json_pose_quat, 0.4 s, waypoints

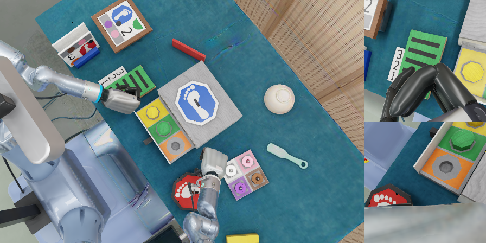R 375 -155 107, -46 39 -80, 82 54 -21, 32, tips -22 89 120, -41 114 145, -39 76 93, -50 75 74, -64 75 60. L 328 182 136, 35 38 -86, 28 -92 -29, 33, tips 12 93 123, 34 118 149, 30 71 85, 43 79 70, 57 75 56. Camera 304 -154 1217, 10 14 -99, 82 -58 0
{"right": {"position": [0.375, -0.155, 0.107], "rotation": [0.312, -0.478, -0.819, -0.055], "gripper": 0.032, "thumb": [-0.022, 0.089, 0.120], "index": [-0.041, 0.114, 0.145], "middle": [-0.039, 0.076, 0.093], "ring": [-0.050, 0.075, 0.074], "little": [-0.064, 0.075, 0.060]}, "left": {"position": [0.328, 0.182, 0.136], "rotation": [0.173, -0.958, -0.109, -0.203], "gripper": 0.033, "thumb": [0.012, 0.093, 0.123], "index": [0.034, 0.118, 0.149], "middle": [0.030, 0.071, 0.085], "ring": [0.043, 0.079, 0.070], "little": [0.057, 0.075, 0.056]}}

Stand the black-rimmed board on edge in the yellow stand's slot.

{"right": {"position": [0.280, -0.107, 0.122], "rotation": [0.296, -0.357, -0.885, 0.035]}, "left": {"rotation": [0.173, -0.958, -0.107, -0.201], "gripper": 0.040, "thumb": [0.011, 0.094, 0.122], "index": [0.034, 0.116, 0.149]}}
